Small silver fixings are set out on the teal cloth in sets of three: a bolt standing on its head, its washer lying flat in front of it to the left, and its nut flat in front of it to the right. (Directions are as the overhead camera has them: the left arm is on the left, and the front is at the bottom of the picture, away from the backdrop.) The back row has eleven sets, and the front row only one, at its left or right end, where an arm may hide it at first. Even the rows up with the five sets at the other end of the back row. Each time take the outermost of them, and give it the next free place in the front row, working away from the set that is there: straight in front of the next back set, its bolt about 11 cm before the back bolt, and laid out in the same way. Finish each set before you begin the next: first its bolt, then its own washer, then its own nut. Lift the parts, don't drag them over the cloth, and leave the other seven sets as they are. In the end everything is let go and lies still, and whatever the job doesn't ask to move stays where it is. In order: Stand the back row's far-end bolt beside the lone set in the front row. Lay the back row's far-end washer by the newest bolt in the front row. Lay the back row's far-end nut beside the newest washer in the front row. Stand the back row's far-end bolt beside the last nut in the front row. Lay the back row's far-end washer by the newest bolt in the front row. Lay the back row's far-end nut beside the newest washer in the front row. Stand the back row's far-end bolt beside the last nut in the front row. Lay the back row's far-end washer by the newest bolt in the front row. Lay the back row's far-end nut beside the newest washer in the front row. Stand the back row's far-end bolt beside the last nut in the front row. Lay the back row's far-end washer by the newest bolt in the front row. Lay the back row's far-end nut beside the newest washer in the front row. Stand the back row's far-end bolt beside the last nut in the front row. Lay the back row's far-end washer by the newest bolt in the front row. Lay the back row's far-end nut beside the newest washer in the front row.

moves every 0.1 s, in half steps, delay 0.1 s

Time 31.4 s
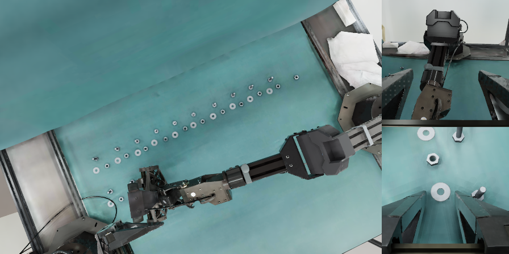C584 R459686220425565488483499599027 L493610212589496545545500410063

R500450500
R508438506500500500500
R518428514498500499500
R546434535499500497500
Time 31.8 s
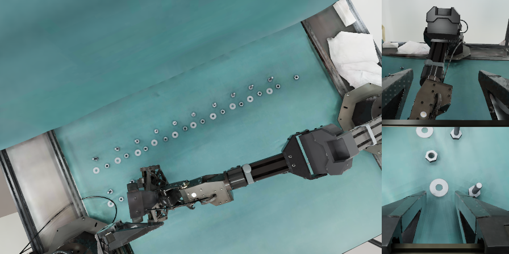C584 R461684220427568489483499599027 L493610212589496545545500410063

R570452555501502494500
R595462578500502489500
R611468590500504485500
R621472598501504483500
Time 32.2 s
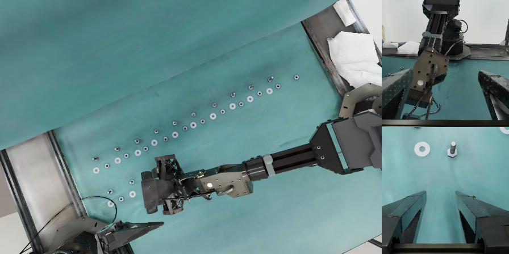C584 R475679230433573490484499599027 L493610212589496545545500410063

R625474598501504483500
R629482595501504483500
R629486593501502483500
R630490592502504481500
